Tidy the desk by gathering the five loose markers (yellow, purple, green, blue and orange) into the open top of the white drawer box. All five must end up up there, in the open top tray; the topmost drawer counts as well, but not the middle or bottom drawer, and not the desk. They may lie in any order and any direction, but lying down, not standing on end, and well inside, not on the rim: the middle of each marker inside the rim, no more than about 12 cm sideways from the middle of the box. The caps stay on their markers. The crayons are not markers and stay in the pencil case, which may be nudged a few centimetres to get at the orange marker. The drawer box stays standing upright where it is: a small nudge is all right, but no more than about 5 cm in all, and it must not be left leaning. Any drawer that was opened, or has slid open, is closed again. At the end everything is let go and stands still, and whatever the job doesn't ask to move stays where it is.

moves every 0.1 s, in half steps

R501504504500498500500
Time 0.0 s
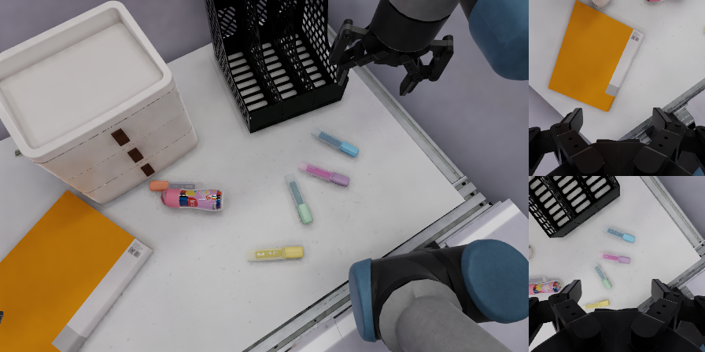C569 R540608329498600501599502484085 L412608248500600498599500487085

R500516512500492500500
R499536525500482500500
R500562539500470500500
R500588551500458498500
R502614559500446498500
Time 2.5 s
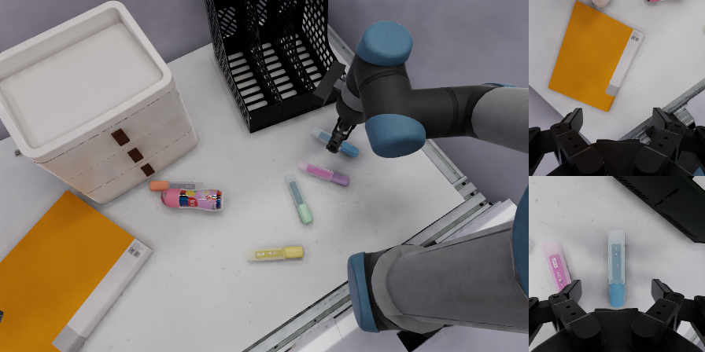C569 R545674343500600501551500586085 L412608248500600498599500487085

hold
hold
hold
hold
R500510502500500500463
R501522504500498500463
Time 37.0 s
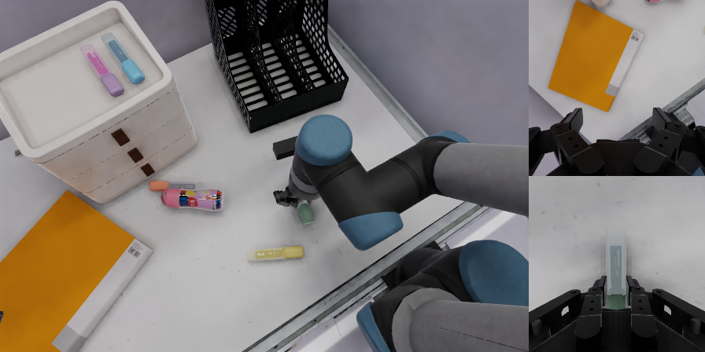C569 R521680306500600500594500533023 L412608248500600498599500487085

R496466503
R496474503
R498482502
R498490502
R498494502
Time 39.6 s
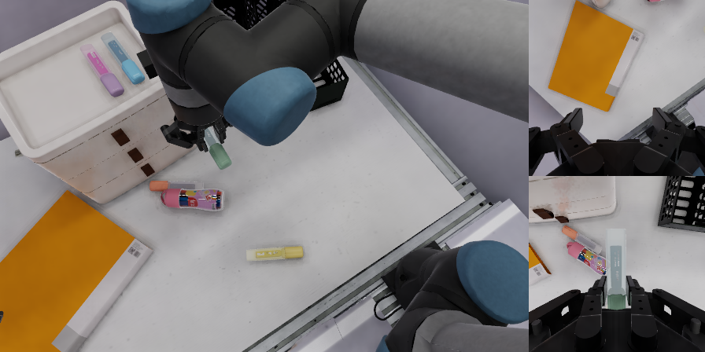C569 R476629316500600500585500553023 L412608248500600498599500487085

R398340452498482500490
R407344444498482500490
R421358443498484500490
R441390453500488500490
R464426467500492500490
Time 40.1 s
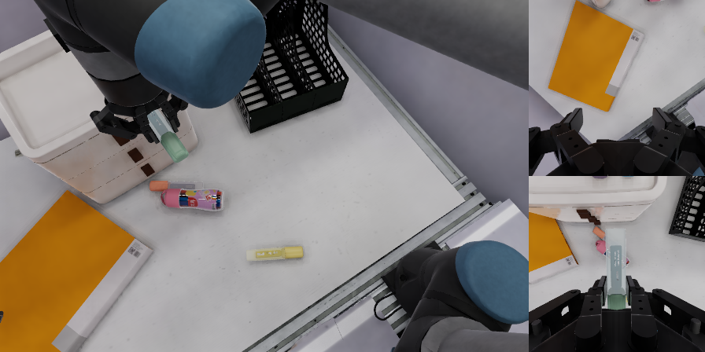C569 R462608309500600500580500560023 L412608248500600498599500487085

R479456480
R491476488
R496488493
R499494496
R500496498
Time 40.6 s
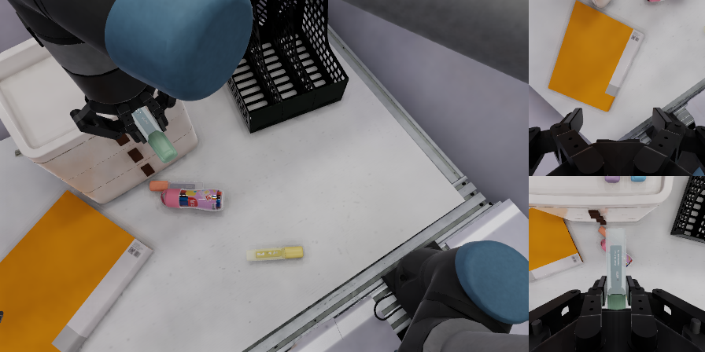C569 R460604307500600500579500561023 L412608248500600498599500487085

hold
hold
hold
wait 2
R490502510
R458504533
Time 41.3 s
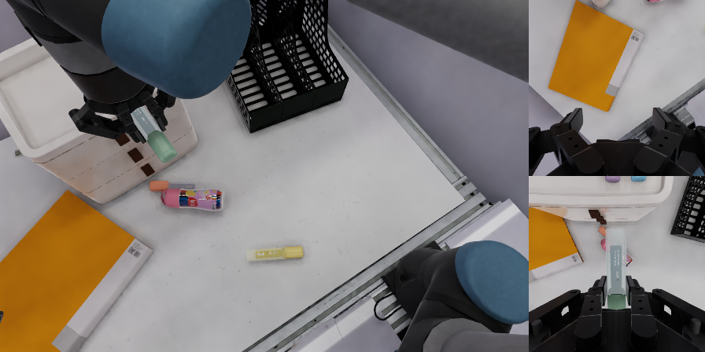C569 R460604307500600500579500561023 L412608248500600498599500487085

R416512568
R369524605
R334542636
R314560655
R352554625
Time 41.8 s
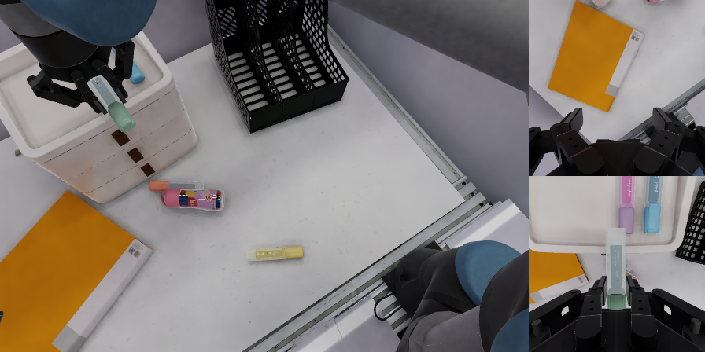C569 R441608323500600500579500561023 L412608248500600498599500487085

R360566621
R377568605
R400562588
R431546563
R459530539
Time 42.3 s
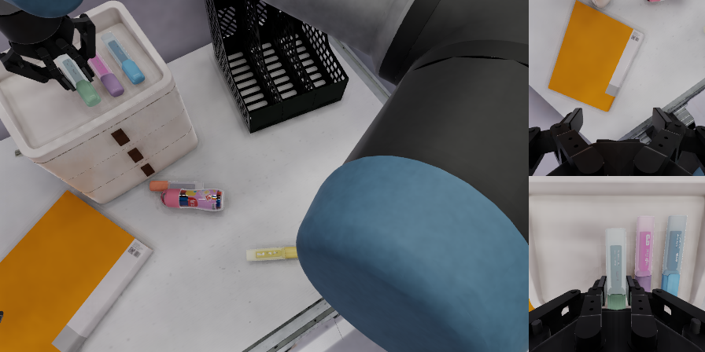C569 R423616337500600500579500561023 L412608248500600498599500487085

R480518522
R490510512
R495504507
R499502504
hold
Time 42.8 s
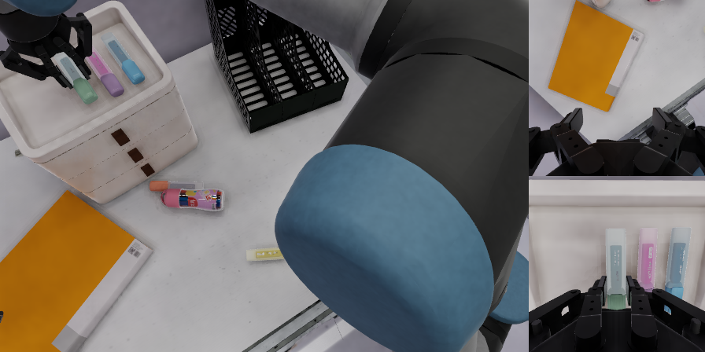C569 R421618339500600500579500561023 L412608248500600498599500487085

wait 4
R502506498
R502512498
R502516498
R500516498
R500512500500500500514
